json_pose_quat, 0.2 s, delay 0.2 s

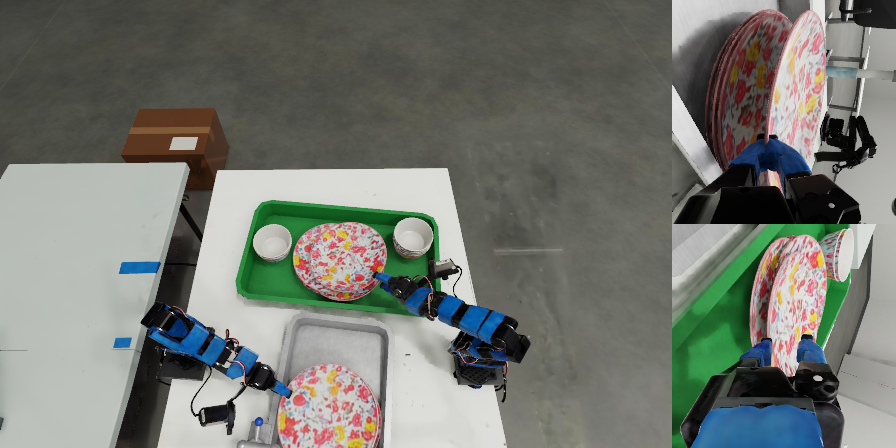R 152 -119 111, 50 67 -55, 33 44 84, 29. L -101 83 98, -35 -83 -44, -16 -41 90, 2. Camera -199 -33 934, 53 4 -85, 5 -100 -1
{"right": {"position": [0.152, -0.119, 0.111], "rotation": [0.151, 0.278, 0.835, 0.450], "gripper": 0.029}, "left": {"position": [-0.101, 0.083, 0.098], "rotation": [0.520, 0.832, -0.161, -0.107], "gripper": 0.002}}

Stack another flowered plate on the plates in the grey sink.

{"right": {"position": [0.158, -0.120, 0.108], "rotation": [0.161, 0.275, 0.830, 0.458], "gripper": 0.030}, "left": {"position": [-0.103, 0.081, 0.091], "rotation": [0.507, 0.840, -0.159, -0.108], "gripper": 0.000}}
